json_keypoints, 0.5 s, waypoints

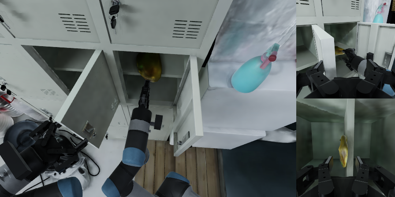R 696 169 461, 99 -9 -5, -5 1 -100, 47. L 468 358 602, 75 -63 -19, -64 -77 1, 85. Camera 349 140 1120, 41 3 -91, 7 -100 0
{"right": {"points": [577.1, 179.6, 467.3, 698.2, 168.8, 494.4, 694.7, 169.2, 427.6]}, "left": {"points": [378.0, 433.4, 624.6, 434.5, 317.4, 602.2, 501.9, 397.9, 601.6]}}

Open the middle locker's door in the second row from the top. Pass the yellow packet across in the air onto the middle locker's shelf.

{"right": {"points": [575.8, 180.0, 468.4, 696.8, 168.9, 496.0, 693.5, 169.7, 429.0]}, "left": {"points": [366.1, 361.7, 625.5, 417.4, 243.9, 600.6, 488.1, 321.4, 600.4]}}
